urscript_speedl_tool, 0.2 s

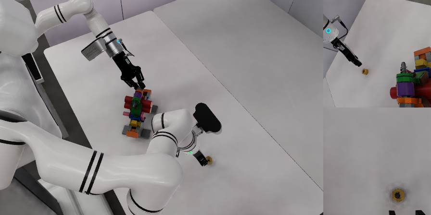R 128 858 403, 34 92 18, 48 -1 -88, 33. L -81 772 632, 54 66 -52, -69 70 18, 22. Camera 935, 0 82 57, 100 0 0

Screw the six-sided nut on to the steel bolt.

speedl(in_tool([0.001, 0.001, 0.005, -0.01, 0.00, 0.01]), a=5) # right
rq_move(125) # right
speedl(in_tool([0.000, 0.000, 0.000, 0.00, 0.00, 0.00]), a=5) # left
rq_move(219) # left
